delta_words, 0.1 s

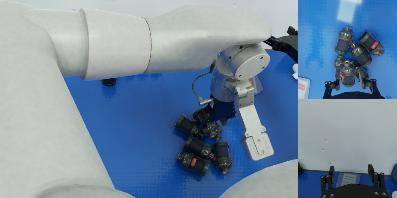R 392 540 592, -21 28 94, 98 1 22, 71. L 214 607 354, 13 99 3, -92 14 -36, 41. Camera 718, 9 83 56, 99 -11 0

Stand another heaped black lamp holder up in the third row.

L right 12 down 19 away 3 cw 1 tipleft 7 open 1
